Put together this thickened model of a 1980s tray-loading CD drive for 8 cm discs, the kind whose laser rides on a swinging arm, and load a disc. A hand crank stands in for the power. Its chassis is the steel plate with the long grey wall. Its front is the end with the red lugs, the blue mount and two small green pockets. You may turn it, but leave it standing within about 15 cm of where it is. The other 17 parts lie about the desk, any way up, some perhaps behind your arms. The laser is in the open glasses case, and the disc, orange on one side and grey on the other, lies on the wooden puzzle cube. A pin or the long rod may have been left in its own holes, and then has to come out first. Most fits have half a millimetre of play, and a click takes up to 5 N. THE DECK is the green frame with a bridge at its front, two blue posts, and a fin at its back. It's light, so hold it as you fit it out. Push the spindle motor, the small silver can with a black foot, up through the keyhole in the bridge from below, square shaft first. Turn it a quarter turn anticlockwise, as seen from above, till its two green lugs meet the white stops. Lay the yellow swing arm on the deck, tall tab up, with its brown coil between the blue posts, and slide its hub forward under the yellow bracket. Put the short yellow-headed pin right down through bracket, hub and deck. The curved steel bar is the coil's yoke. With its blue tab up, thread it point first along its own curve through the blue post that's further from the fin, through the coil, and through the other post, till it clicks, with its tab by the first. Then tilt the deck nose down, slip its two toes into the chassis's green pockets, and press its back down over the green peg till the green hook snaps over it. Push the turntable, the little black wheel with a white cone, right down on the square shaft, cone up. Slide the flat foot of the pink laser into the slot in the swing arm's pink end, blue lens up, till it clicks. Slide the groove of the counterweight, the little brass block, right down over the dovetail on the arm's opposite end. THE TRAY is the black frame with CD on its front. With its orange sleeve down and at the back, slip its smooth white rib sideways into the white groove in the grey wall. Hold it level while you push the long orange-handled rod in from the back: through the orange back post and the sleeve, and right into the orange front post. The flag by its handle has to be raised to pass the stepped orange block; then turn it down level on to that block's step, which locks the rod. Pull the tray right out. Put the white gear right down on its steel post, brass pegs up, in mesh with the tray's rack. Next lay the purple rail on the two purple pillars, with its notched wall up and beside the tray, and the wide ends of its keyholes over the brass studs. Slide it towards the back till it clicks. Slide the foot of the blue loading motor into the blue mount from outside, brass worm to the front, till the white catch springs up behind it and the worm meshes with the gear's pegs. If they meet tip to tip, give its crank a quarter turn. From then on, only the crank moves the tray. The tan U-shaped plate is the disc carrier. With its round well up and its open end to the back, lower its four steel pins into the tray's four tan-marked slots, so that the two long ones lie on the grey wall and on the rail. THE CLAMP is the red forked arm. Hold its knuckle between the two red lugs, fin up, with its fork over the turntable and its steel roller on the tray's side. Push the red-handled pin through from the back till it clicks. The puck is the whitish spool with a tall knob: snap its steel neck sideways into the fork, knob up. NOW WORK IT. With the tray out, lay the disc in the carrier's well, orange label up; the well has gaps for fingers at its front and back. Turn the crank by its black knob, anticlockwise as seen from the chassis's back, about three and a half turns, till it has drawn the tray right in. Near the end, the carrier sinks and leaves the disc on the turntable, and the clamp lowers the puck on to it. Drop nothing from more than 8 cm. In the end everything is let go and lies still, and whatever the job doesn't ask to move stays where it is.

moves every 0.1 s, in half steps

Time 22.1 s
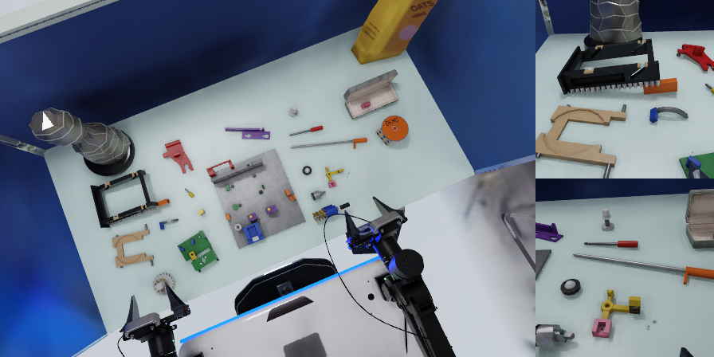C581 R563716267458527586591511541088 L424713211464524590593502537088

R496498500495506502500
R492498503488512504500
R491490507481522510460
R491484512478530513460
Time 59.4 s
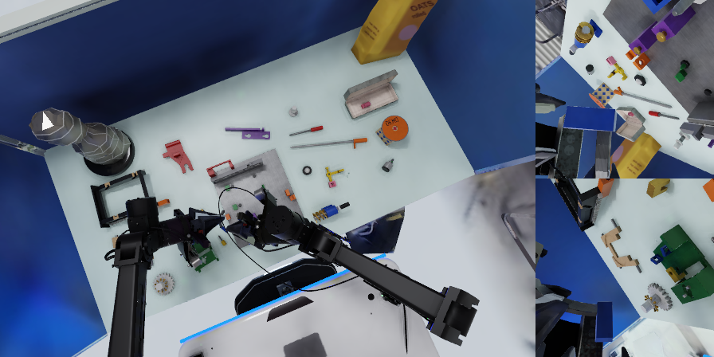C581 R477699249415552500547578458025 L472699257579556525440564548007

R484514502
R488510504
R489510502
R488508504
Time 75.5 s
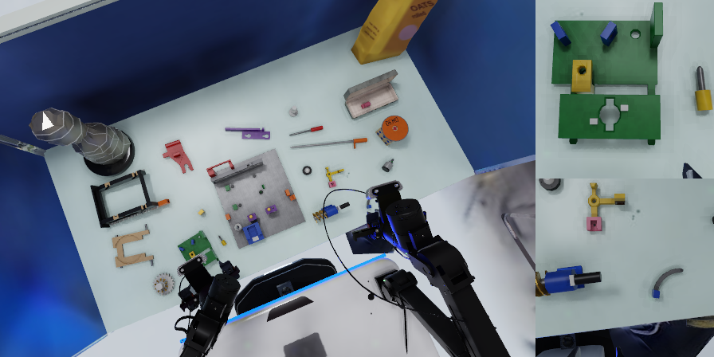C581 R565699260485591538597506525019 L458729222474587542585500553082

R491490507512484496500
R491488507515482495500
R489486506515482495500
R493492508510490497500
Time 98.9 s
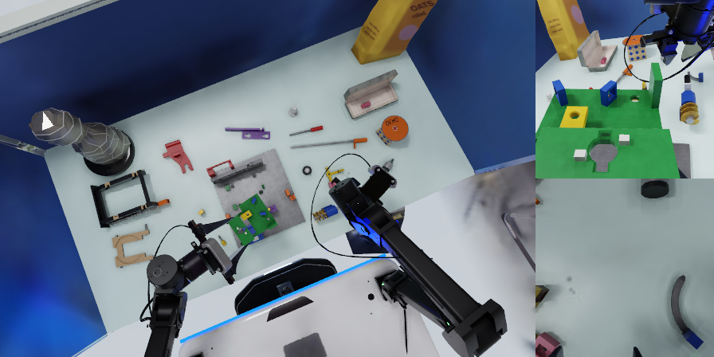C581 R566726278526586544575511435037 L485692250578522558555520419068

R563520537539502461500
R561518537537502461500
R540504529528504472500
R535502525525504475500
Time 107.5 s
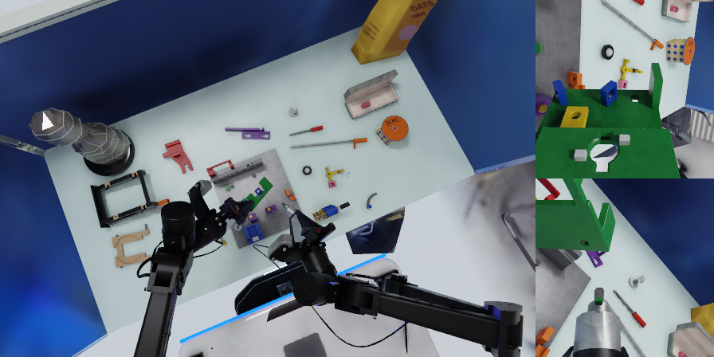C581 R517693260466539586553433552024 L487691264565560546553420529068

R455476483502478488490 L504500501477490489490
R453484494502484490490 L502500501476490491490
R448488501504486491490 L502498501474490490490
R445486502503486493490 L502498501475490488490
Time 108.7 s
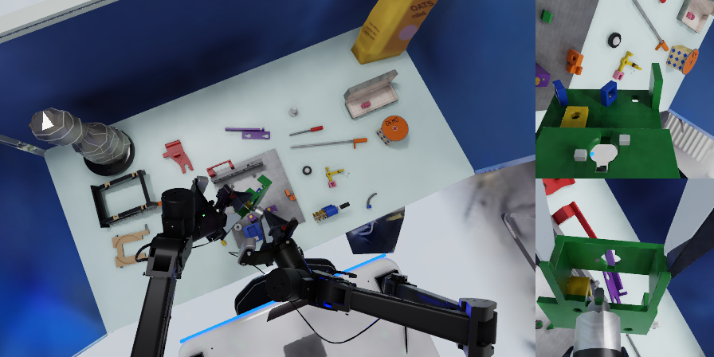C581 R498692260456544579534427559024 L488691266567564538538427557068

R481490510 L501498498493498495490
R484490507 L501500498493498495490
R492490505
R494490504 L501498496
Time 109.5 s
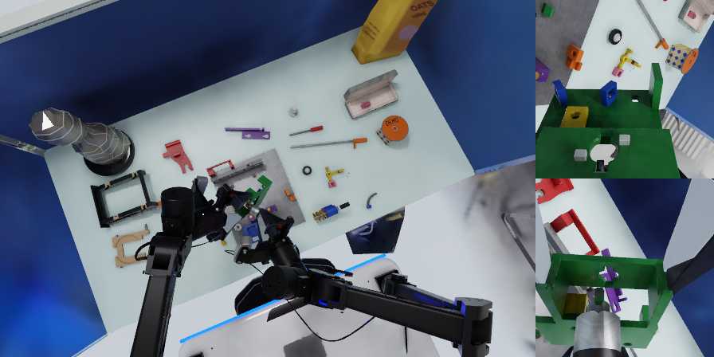C581 R496692261456543579535427559024 L488691265568564536536428559068

R499494502
R499496502
hold
hold
hold
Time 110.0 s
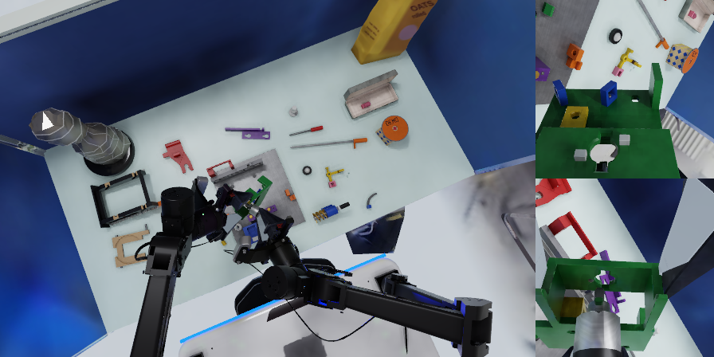C581 R496691261456542579536427559024 L488690265568564536536428559068

hold
hold
R497502503499502502490
R493504508500506504490
R493504508500506504490
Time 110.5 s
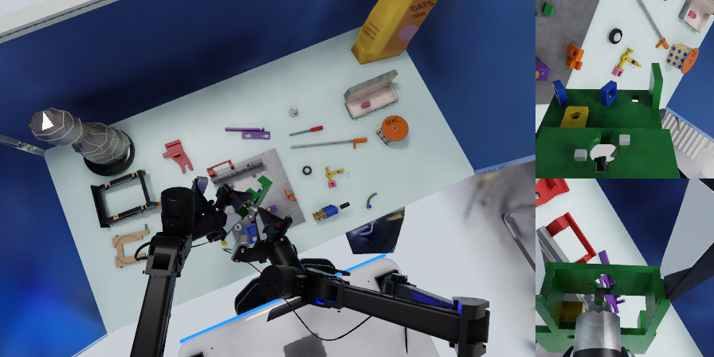C581 R495692262457542580537427558024 L488690265568564536536428559068

R498502506
hold
hold
hold
hold
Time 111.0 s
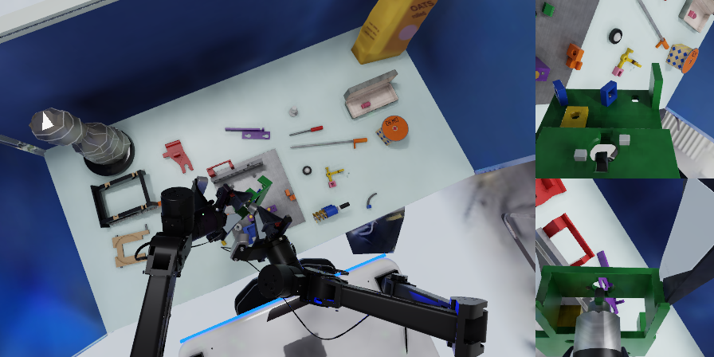C581 R495692262457541580538428557024 L488690265568564536536428559068

R496500505
R491500507
R489502506
R489502506
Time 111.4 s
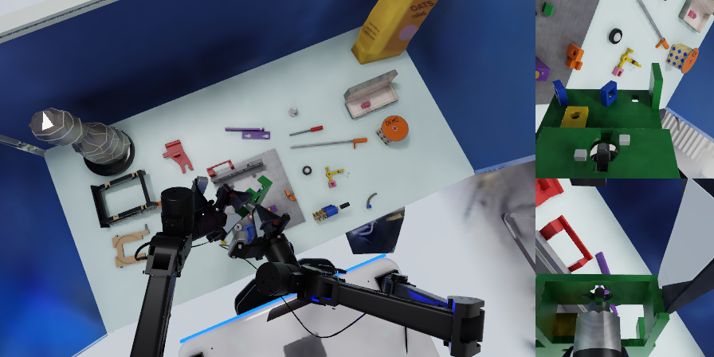C581 R494692263458541581539428557024 L488690265568564536536428559068

R486502508
R486502508
R489502500
R494502500
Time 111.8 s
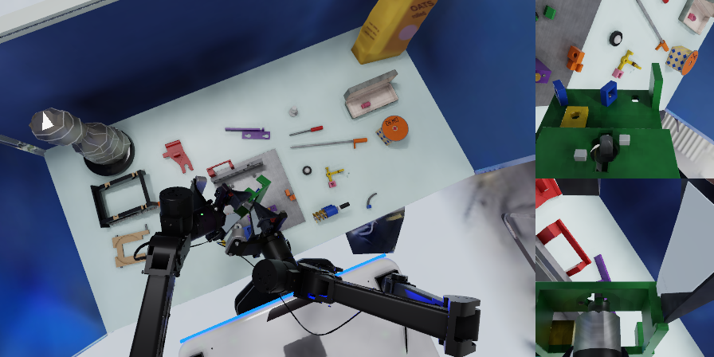C581 R492692265458541581540428557024 L487691266568564537536428560068

R496500499 L503498499
R496502499 L503498497
R496502499 L503500497
R496502499 L503500497
R496502499
hold
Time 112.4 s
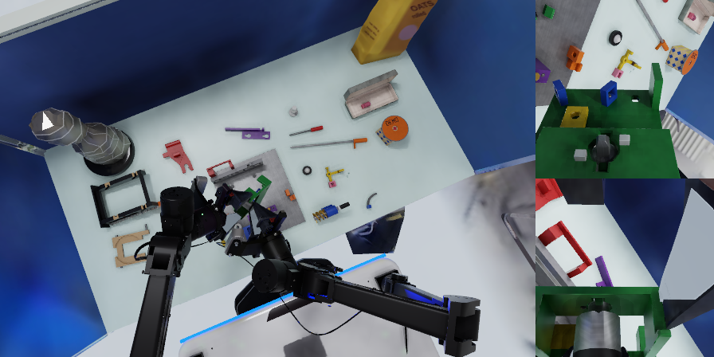C581 R492692265457541581539428557024 L487691266568564537536428559068

hold
R495502502
R489502506
R490500505 L506496496499504497490
R492498503 L515494489498506495490
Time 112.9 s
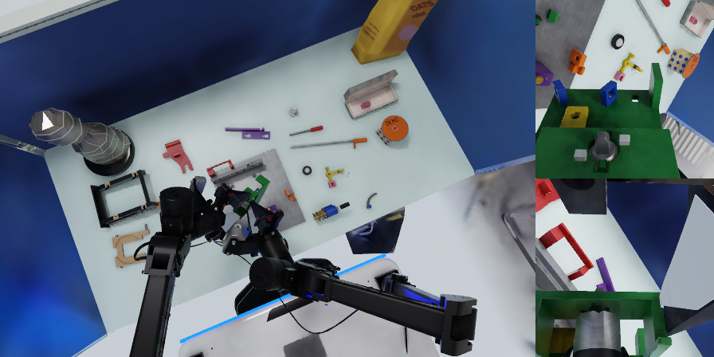C581 R490692265457541581538428557024 L487691266567564537536428560068

R497498501 L517492489498508493490
L513494494500504496490
L513494494500504496490
L513494494500506496490
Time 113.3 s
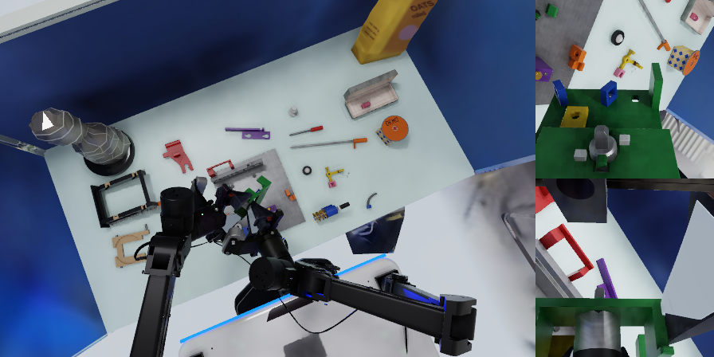C581 R490692265457541581538428557024 L487691265568564536536429560068

L513494494500506496490
L513494494500506496490
L511496494500506496490
L511496494500506496490
L511496494
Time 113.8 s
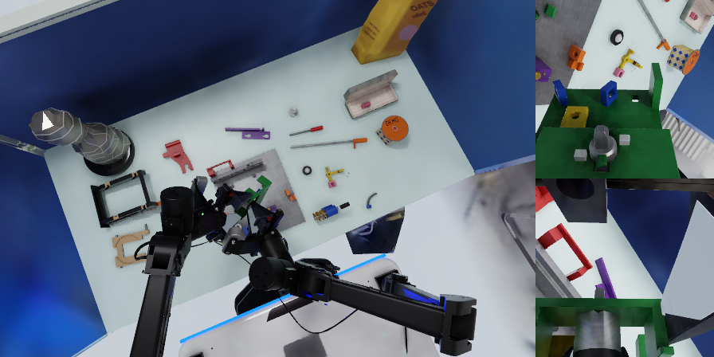C581 R490692265458541581539427557024 L488691265568564536536428560068

L509496493
L509496493
L509496493
R498500499493500508490 L509496493
R498498499483500515490 L509496493
R498498499478500519490 L509496493
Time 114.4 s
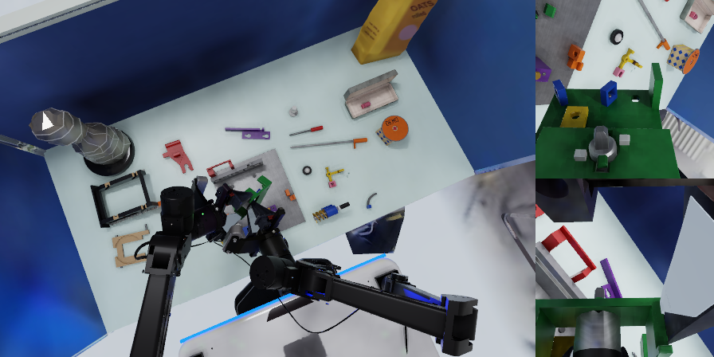C581 R490692265456543579542433561024 L488691266568564536536428560068

R498498499475502520490 L509496493
R496500499472502523490 L509496493
R496500499471504525490 L509496493
R498498499468504528490 L509496493
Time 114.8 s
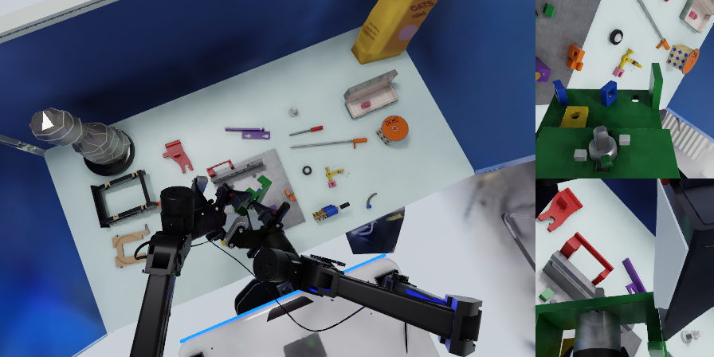C581 R490692265452550572552450570024 L488691266568564536536428560068

R496498499465504529490 L509496493
R496498499465504529490 L509496493
R496498499465504529490 L509496493
R496498499465504529490 L509496493
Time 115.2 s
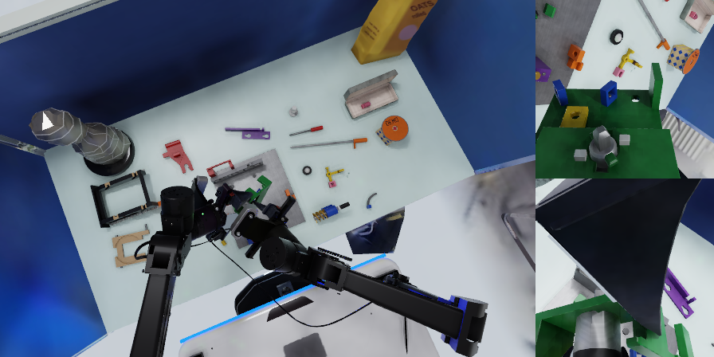C581 R490692265444556561560476576024 L488691266568564536536428560068

R496496499465504529490 L509496493
R496496499466504527490 L509496493
R498496499468504528490 L509496493
R498496499467504530490 L509496493
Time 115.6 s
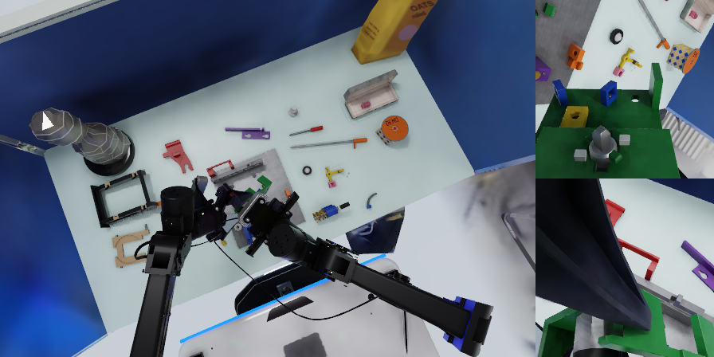C581 R490692265436559550564504577024 L488691265568564535536428560068

R496496500467504530490 L509496493
R495496502467504530490 L507496494
R495496502467506530490 L507496494
R495494502469506531490 L507496494
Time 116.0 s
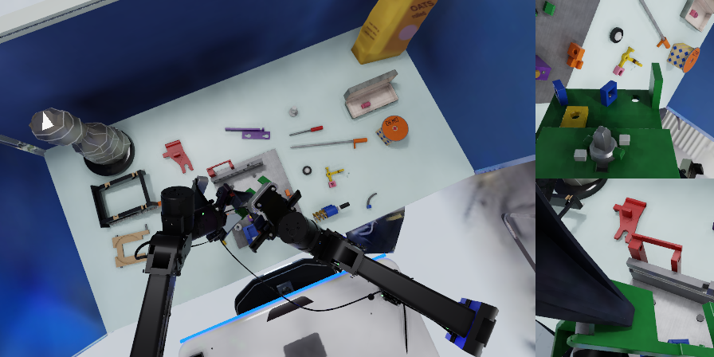C581 R490692264428557539563531571024 L488691265568564535536428560068

R495494502469506529490 L507496494
R495494502469506529490 L507496494
R495494502468506528490 L507496494
R497494503479504520490 L507496494
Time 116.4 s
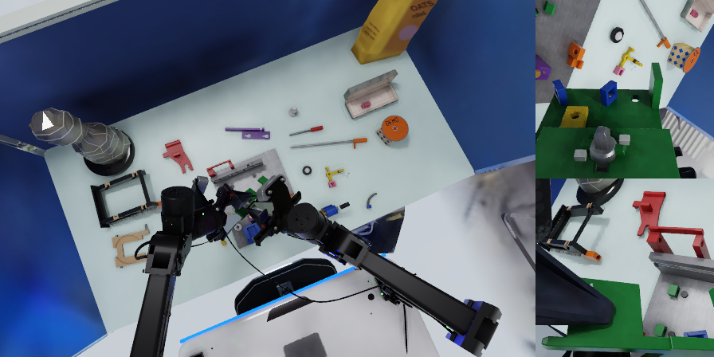C581 R490692264420552530558555560024 L488691265568564535536428560068

R497494503494502510490 L507496494
R496496505 L507496494
R496496505 L507496494
R498496506 L507496494
R498496506 L506496496
R496494505 L507496494
R496494505 L507496494
R497496503495502509490 L507496494
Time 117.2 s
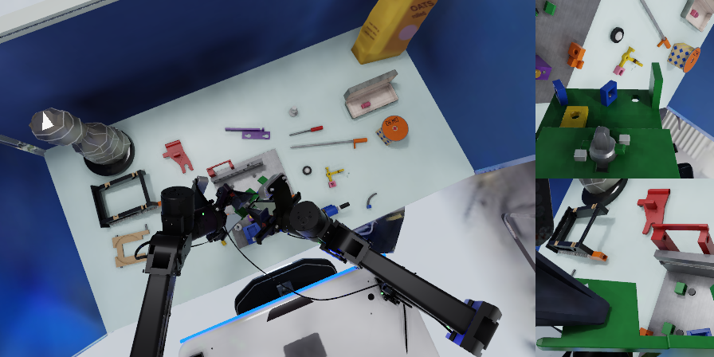C581 R490692264419551528557558558024 L488691265568564535536428560068

R497496503488504515490 L507496494
R497494503485504518490 L508496495
R497496503485504518490 L508496495
R497494503483504517490 L506496496
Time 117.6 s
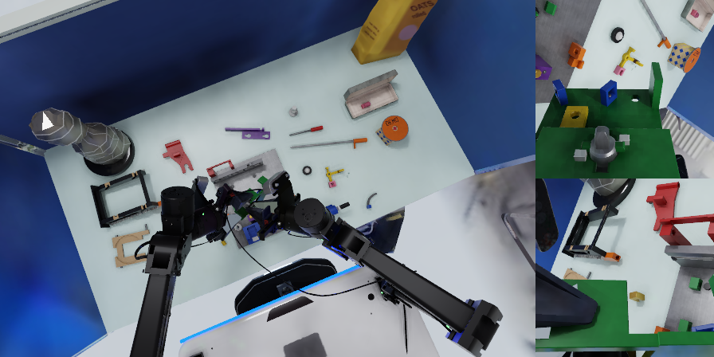C581 R490692264415547525553568551024 L488691265568564535536429560068

R497494503483504517490 L506496496
R500500500500500500490 L507494498
R500500500500500500490 L507492498
L506494500
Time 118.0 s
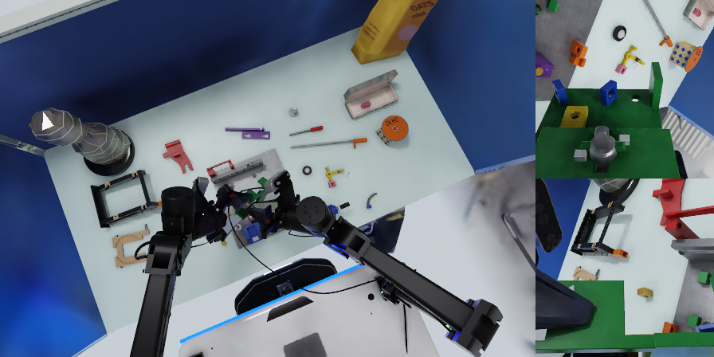C581 R490692263414546522550572548024 L488691265568564534536429560068

L506494500
L506494500
R499500502500502500514 L507494498
R499500502500502500505 L506494500
L506494500
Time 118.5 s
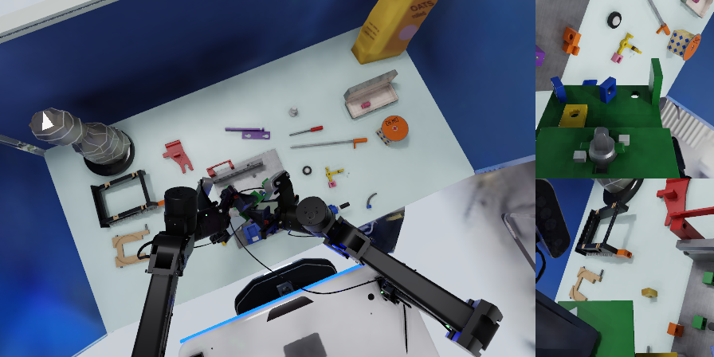C581 R489691263413545521549573548031 L491690264571562532536428559069

R503506503 L486502508503494503490
R502506501 L486504508502494505490
R502506501 L486504508500494504490
R502504501 L487504506500494504490
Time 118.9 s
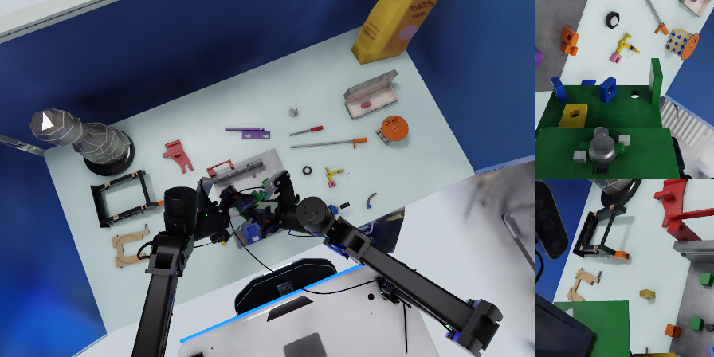C581 R489691263413545522550573548028 L491690264572561532536427559068

R508504495 L487504506500494504490
R514502491 L489504506500494504490
R524500483 L489504506502496505490
R526498478 L492504505502496505490
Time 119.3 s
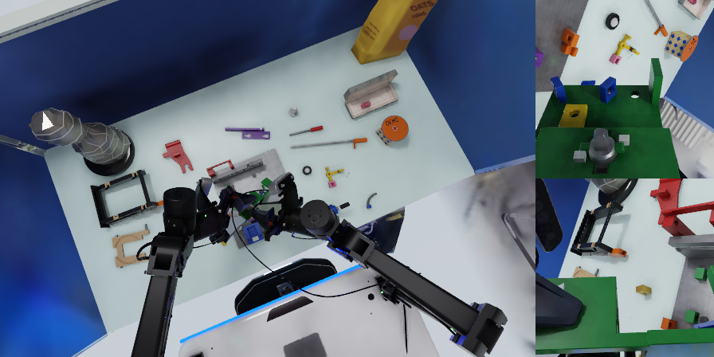C581 R492692262414545523551572547028 L490690264571562533535427559068

R524496477 L494504504
R515498482 L497504503
R512498485 L497502501
R512498485
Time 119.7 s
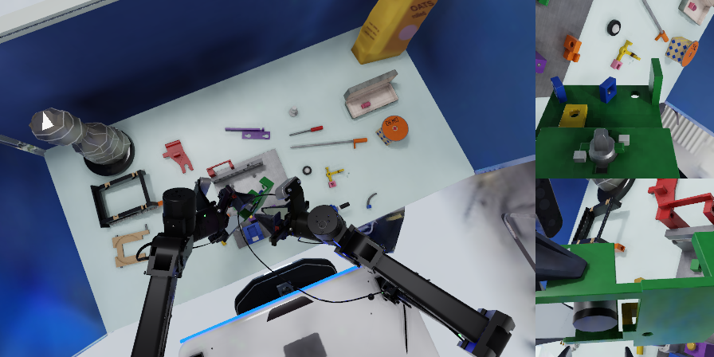C581 R495691260414545524551572547028 L489690264570563535536428559068

R513496484
R513498484
R513500484
R512500485
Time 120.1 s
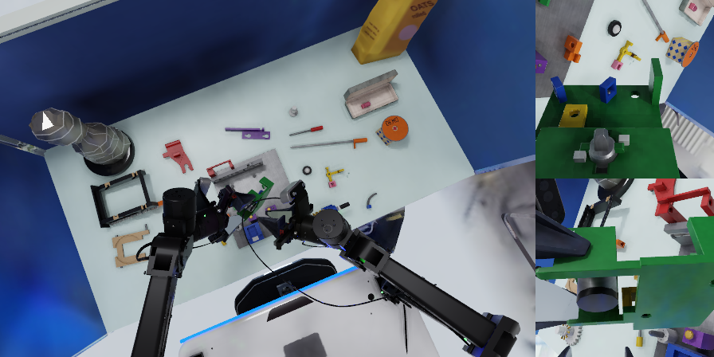C581 R498691258414545524551572547028 L489690264570563535536428559068

R506498490
R503498493
R500500494
R500498494
R500498494
R500500494
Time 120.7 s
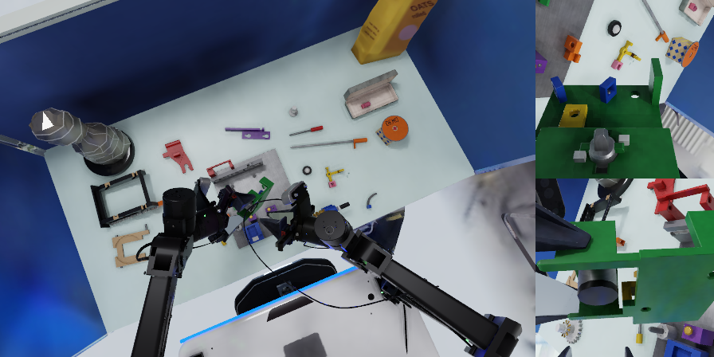C581 R498691257414545523551572547028 L489690264570563535536428559068

R500500496
hold
hold
hold
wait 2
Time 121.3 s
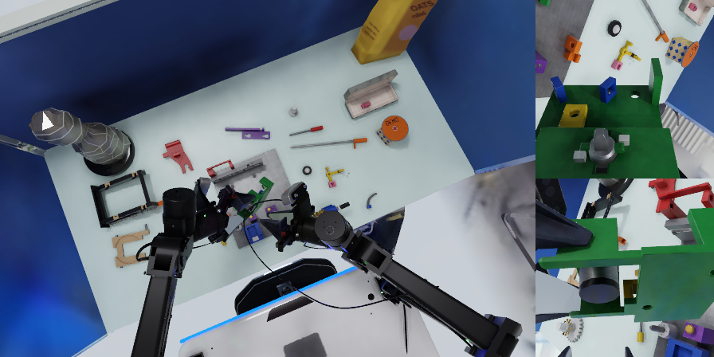C581 R498691257414545523551572547028 L489690264570563535536428559068

hold
R518510509501502492500
R537522521500504485500
R552532531499504476500
R557536535499504474500
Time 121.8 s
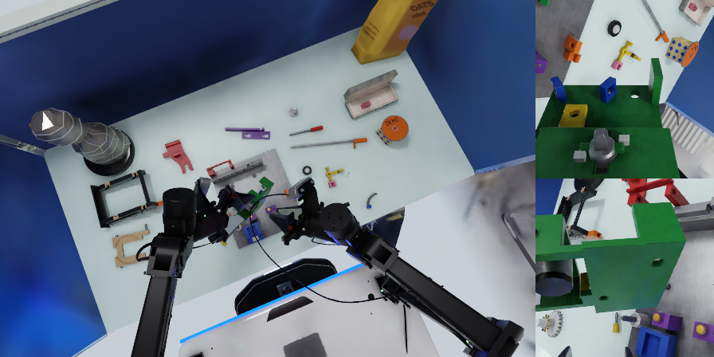C581 R505695261420554524559567545028 L489690264570563535536428559068

R554534532499504474500
R557536531500504472500
R558536533500502472500
R558536533499502474500
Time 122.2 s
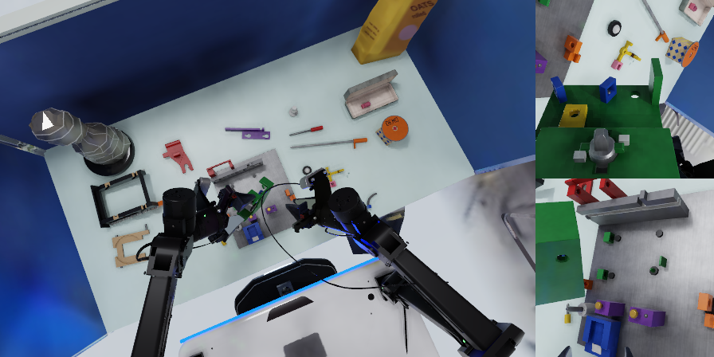C581 R515701266429565526569559542028 L489690264570563535536428559068

R558538533498504471500
R558538533498504471500
R558536533500504472500
R560536534500504472500
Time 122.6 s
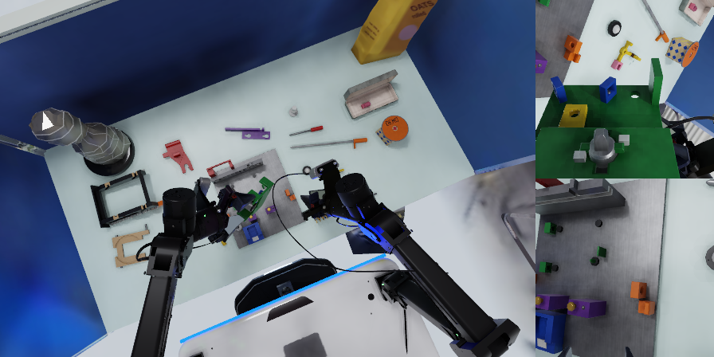C581 R527708273443577527580546538028 L489690264570563535536428559068

R562536535498504471500
R560536534498504471500
R560536532498504471500
R563538535499504470500
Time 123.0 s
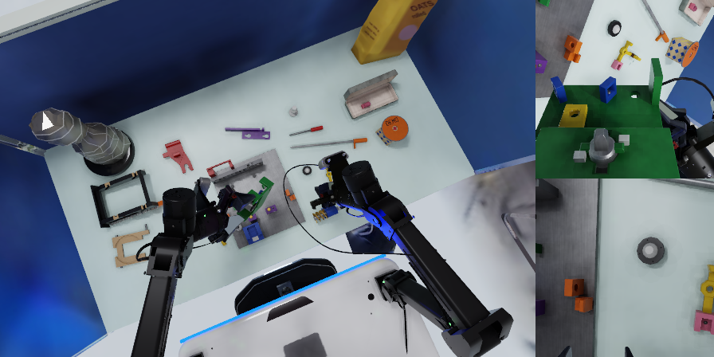C581 R537715279457586527588533534028 L489690264570563535536428559068

R562536535500504472500
R560536532498504471500
R557532531499504474500
R553528529499504476500
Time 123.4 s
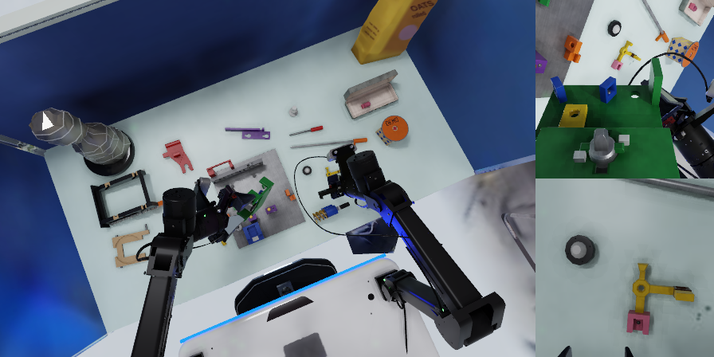C581 R547721285472592527593519531028 L489690264570563535536428559068

R541522522499502480500
R534518518500502483500
R529516513500500485500
R527512513499502487500
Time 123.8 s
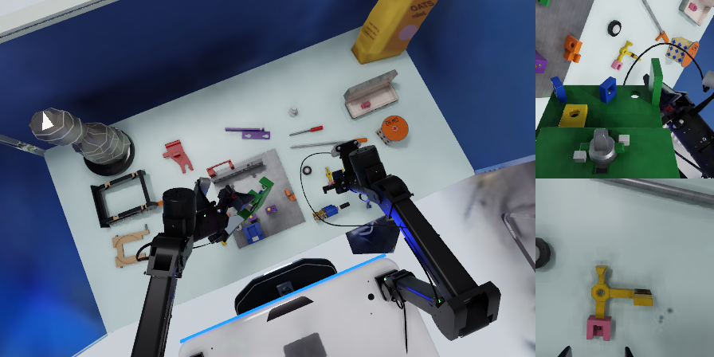C581 R553724288481594528595511530028 L489690264570563535536428559068

R522510511498502489500
R520510508499502491500
R519510507499500491500
R518510509499500491500
